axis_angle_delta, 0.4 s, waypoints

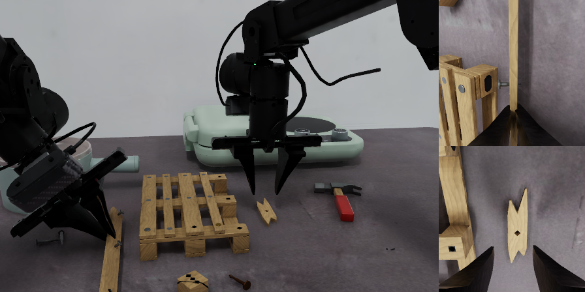R 379 -97 48, -1 1 -100, -1 -100 -1, 35. L 296 138 32, 2 -57 -82, -5 82 -57, 6. Camera -227 59 315, 94 -13 -30, -13 -99 0

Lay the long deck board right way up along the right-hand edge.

right position: 0.1 -0.4 0.2; rotation: -0.68 -0.21 -0.71 1.3; gripper: 3.6
left position: -0.6 -0.3 -0.4; rotation: -0.97 -0.22 -0.03 7.2; gripper: 0.0
